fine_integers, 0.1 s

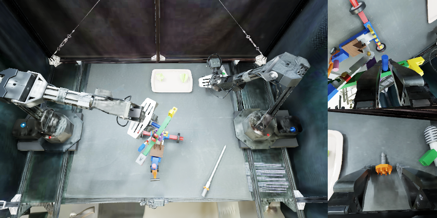R 295 -273 13, 64 7 -76, 11 -99 0, 46. L -32 13 191, 14 -36 -92, 82 -49 31, 12. Camera -319 -5 974, 41 -2 -91, -2 -100 2
29519,-27324,1305,-29094,-1629,-10661,4629,-3177,1346,19070,24130,13090,-739,1165

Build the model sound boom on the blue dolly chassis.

29550,-27180,1518,-29004,-1696,-10768,4650,-3180,1337,19072,24146,13077,-734,0
